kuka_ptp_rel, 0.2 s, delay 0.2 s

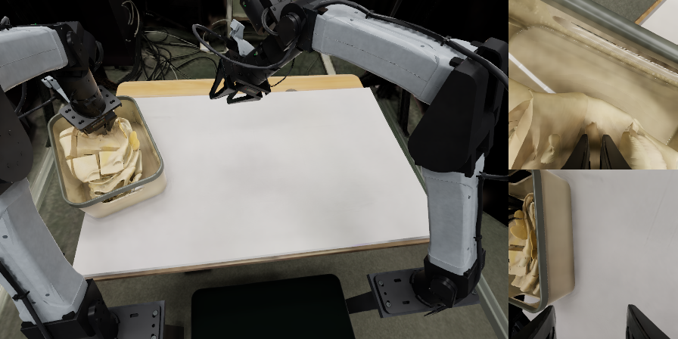R joints 35 127 120 -51 -28 29, 405 66 169, 11 66 -75, 28 -74 -61, 46. L joints 3 117 92 -56 -7 -43, 423 354 64, 15 13 -98, 72 -69 1, 10. Camera -31 75 563, 52 -11 -84, -12 -99 6

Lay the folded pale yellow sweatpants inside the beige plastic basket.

R: PTP_REL {A1 0.01, A2 0.26, A3 0.58, A4 -0.46, A5 0.17, A6 -0.16}
R: GRIP(45.1)
L: PTP_REL {A1 0.01, A2 -0.11, A3 -0.02, A4 -0.01, A5 -0.01, A6 0.02}
L: GRIP(0.0)
